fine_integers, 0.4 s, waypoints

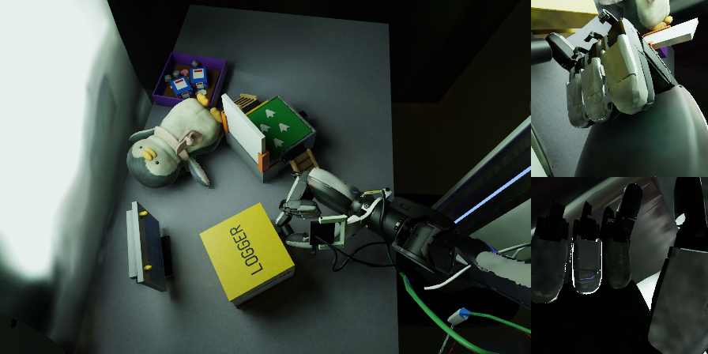R 410 -482 226, 23 -19 -95, -85 43 -29, 35, tips 41 102 69, 45 43 74, 24 75 5, 38 73 -10, 51 70 -25. L 425 183 76, 46 25 -85, 47 -88 0, 19, tips 35 -92 74, 37 -46 76, 22 -73 12, 37 -72 -1, 51 -71 -14. Camera 461 380 678, 1 -46 -89, -100 -2 0
40990,-48168,22570,-15674,25706,-4342,3451,4103,10234,6905,4515,4282,7439,2415,7501,492,3803,7260,-984,5086,6952,-2520,42543,18256,7563,-28148,-7042,-7984,1920,3498,-9163,7350,3720,-4625,7578,2197,-7288,1221,3698,-7197,-59,5144,-7058,-1371

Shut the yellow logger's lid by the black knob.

40995,-48139,22572,-15668,25721,-4353,4065,4105,10198,6899,4516,4284,7438,2415,7501,492,3806,7261,-981,5079,6950,-2527,42356,18128,6304,-28212,-7051,-7808,0,3499,-9156,7346,3720,-4625,7578,2194,-7288,1218,3695,-7197,-64,5144,-7058,-1372
